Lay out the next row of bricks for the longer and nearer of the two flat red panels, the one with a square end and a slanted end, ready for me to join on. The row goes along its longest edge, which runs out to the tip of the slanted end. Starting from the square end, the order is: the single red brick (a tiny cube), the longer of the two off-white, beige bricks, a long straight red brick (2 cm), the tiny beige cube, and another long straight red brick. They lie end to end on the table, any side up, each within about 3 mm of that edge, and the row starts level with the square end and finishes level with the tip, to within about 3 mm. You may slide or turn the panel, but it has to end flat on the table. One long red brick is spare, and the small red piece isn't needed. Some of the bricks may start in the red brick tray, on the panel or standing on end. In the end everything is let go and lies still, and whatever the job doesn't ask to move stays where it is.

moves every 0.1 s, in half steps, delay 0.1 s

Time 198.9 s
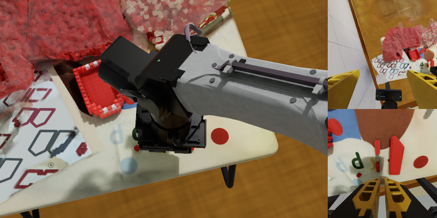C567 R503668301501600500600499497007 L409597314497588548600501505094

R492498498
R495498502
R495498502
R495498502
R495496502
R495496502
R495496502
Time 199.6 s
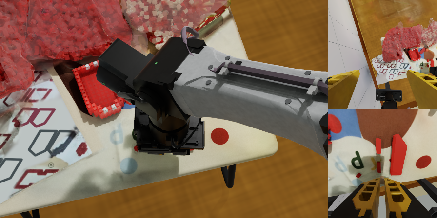C567 R503669301501600499600498498007 L409597314497588548600501505094

R496496503
R496496503
R496496503
R498498504
hold
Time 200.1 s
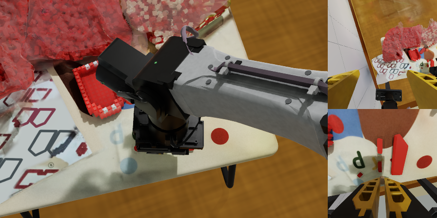C567 R502669301501600499600499498007 L409597314497588548600501505094

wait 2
R498504499
R496508498
R497516496
R497522494
R500522491
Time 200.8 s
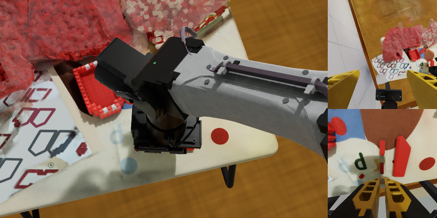C567 R501669302499600500600501498007 L409597314497588548600501505094

R507522488
R509518487
R511516488
R514516487498502495500
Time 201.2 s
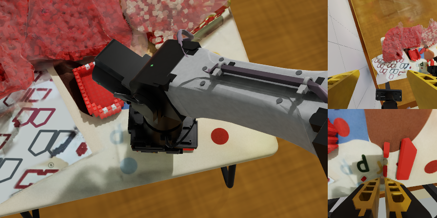C567 R500671302498600501600502498007 L409597314497588548600501505094

R515516485498502495500
R515516485497502494500
R517516484497502494500
R515512488497502494500
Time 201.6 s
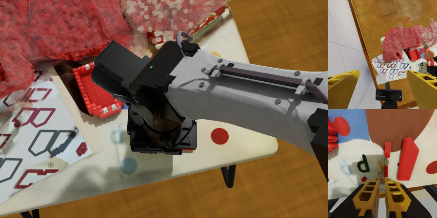C567 R500671302498600501600502499007 L409597314497588548600501505094

R512508490
R506504497
R506504497
R503502499
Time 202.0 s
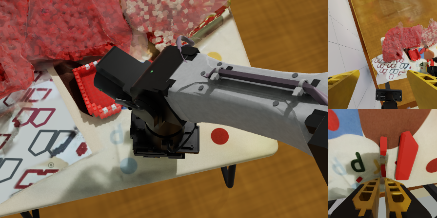C567 R501673301500600500600500498007 L409597314497588548600501505094

R503500499
hold
hold
R502500501500500500514
R502500501500500500514
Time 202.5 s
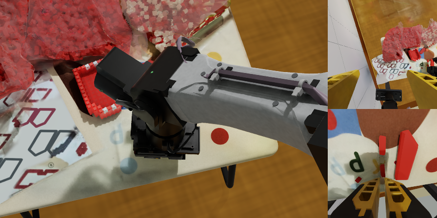C567 R501673301500600500600500498010 L409597314497588548600501505094

R502500501500500500508
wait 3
R491480509504500505500
R481462515509500509500
R477442517510500512500
R474424520510500515500
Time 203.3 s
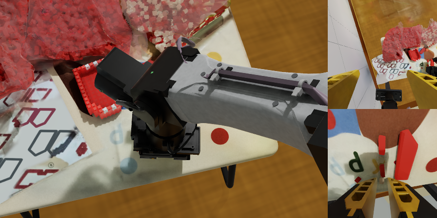C567 R502673300501600499600499498020 L409597314497588548600501505094

R468414522512496515500
R465412524513492518500
R463440519508474511500
R464468513504456505500
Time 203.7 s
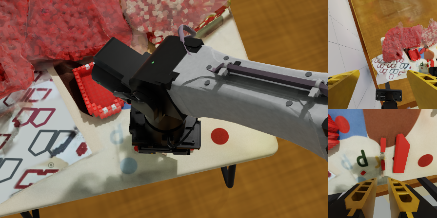C567 R501667301500600500600500499020 L409597314497588548600501505094

R451474512504430505500
R445480510504412502500
R444480511505406503500
R443476513505406507500
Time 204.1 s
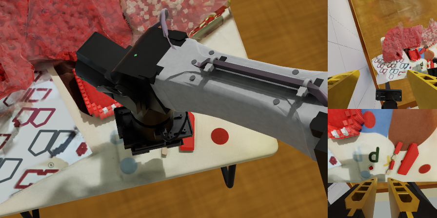C567 R496664301501600499596499529020 L409597314497588548600501505094

R448484518509422509500
R449490520510438512500
R475510509504460505500
R493526501500474500500
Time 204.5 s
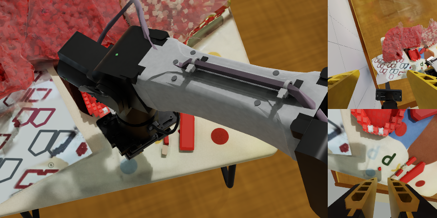C567 R492664301500600500580500560020 L409597314497588548600501505094

R498524499500486500500
R499520497500490500500
R496512500500494500500
R495506502
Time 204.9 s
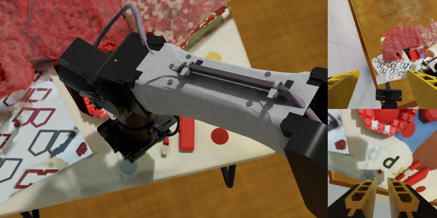C567 R492667301501600499576500565020 L409597314497588548600501505094

R492504503
R492504503
R492504503
R492502503
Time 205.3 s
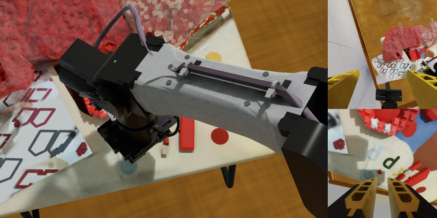C567 R492668301501600499575500566020 L409597314497588548600501505094

R495498502
R495498502
R496498503
R496498503
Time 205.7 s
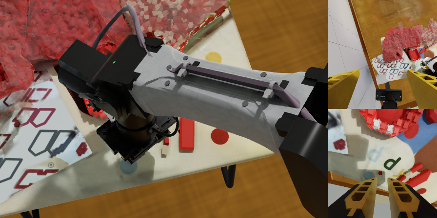C567 R491668301501600499574500567020 L409597314497588548600501505094

hold
hold
R497498501
R497496501
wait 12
R500504500
R499508497500504500500
R498518495
R499526493500506500500
R505530491499506497500
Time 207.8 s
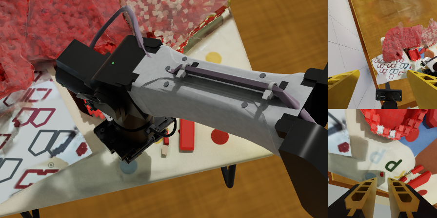C567 R490668301499600501575501567020 L409597314497588548600501505094

R515534490497506494500
R520534488496504491500
R522534489496504491500
R522530489496502491500
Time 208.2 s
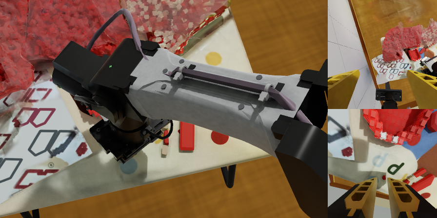C567 R488669302497600502576501566020 L409597314497588548600501505094

R522528489495502493500
R520528488495502493500
R520528488495502493500
R516520491497502494500
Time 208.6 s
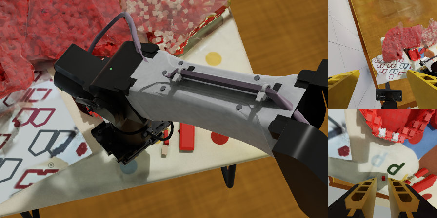C567 R489671301498600501576501565020 L409597314497588548600501505094

R509512496
R503504499
hold
hold
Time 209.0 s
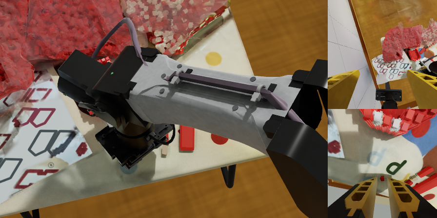C567 R490672300500600500576500565020 L409597314497588548600501505094

R502500501500500500486
R502500501500500500486
hold
hold
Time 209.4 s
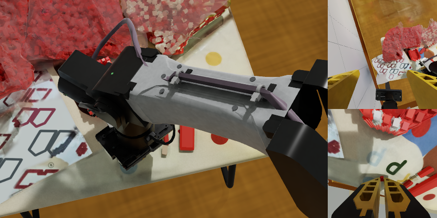C567 R490673300500600500576500565005 L409597314497588548600501505094

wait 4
R492480507503500504500
R483460511506500510500
R479440514508500511500
R476420515509500514500
R475408516510502515500
R476404515509506516500
R500422504505522512500
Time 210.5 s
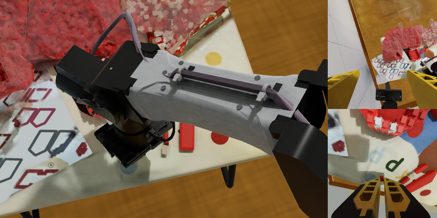C567 R491669300501600500576500564005 L409597314497588548600501505094

R523444494502538505500
R532456490503564508500
R535464485502582510500
R533466488502590510500
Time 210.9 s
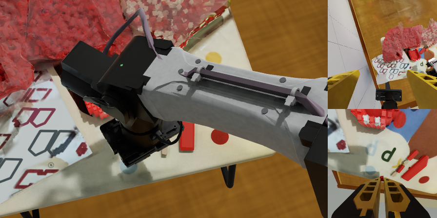C567 R494664298501600500587499549005 L409597314497588548600501505094

R529464493503592511500
R524470497503576511500
R518478500504562509500
R512504504501542503500
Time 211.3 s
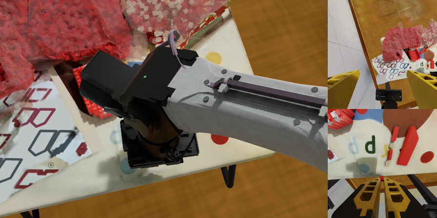C567 R499664295500600501599500512005 L409597314497588548600501505094

R510526503496526498500
R506522505498514499500
R507520504497508496500
R506508505498506499500
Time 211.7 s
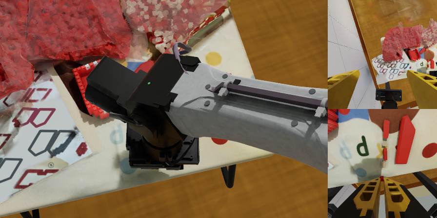C567 R500667295500600500600500500005 L409597314497588548600501505094

R503502506
R503500506
R503498506
R501496507
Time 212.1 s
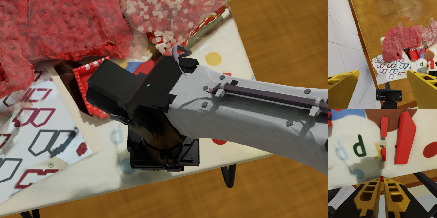C567 R501668295501600500600499500005 L409597314497588548600501505094

R501496507
R500496504
R498496504
R497496501
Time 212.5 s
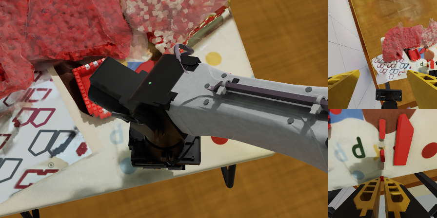C567 R501668295501600500600499498005 L409597314497588548600501505094

R497496501
R497496501
R497496501
R497496501
R497496501
R497496501
R497496501
R497496501
R497496501
R497498501
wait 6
R499502502
R499506502
R499514502
R502522501
R505524498
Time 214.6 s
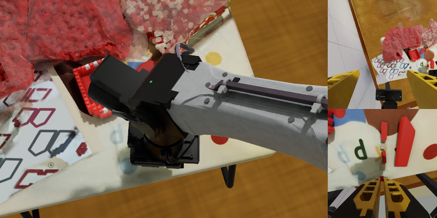C567 R500668296499600501600501497005 L409597314497588548600501505094

R512528495
R515528492497500494500
R516530491496500491500
R520530488496498491500
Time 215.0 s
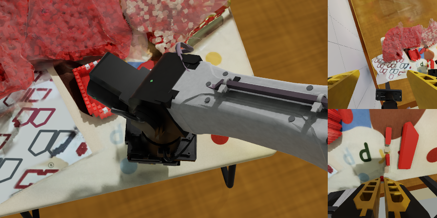C567 R499668297497600502600504497005 L409597314497588548600501505094

R520530488496498491500
R520528488496498491500
R520528488496498491500
R516524491495498493500
